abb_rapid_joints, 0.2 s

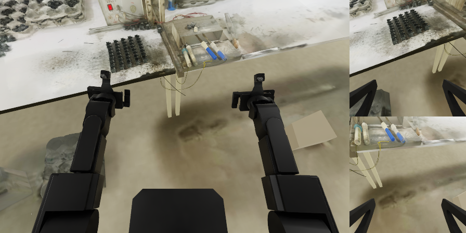R joints -6 8 -1 -86 -1 0 34, 610 -277 158, 85 -9 -52, -3 -99 13, 99. L joints 7 -9 -1 86 -1 0 -34, 617 270 168, 86 9 -50, 1 -99 -16, 99. Torso joints 0. Base. Camera 218 24 671, 49 0 -87, 0 -100 0
T_ROB_R: MoveAbsJ [-5.9,8.4,-1.1,-85.7,-0.8,0.3,33.6], vmax, fine, tool0;
T_ROB_R: g_MoveTo 99.4;
T_ROB_L: MoveAbsJ [6.8,-8.7,-0.6,86.0,-0.6,0.0,-33.6], vmax, fine, tool0;
T_ROB_L: g_MoveTo 99.4;
Set_torso [0.0];
Set_base [0.0,0.0,0.0];

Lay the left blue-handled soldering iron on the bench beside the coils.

Set_base [9.6,3.3,0.0];
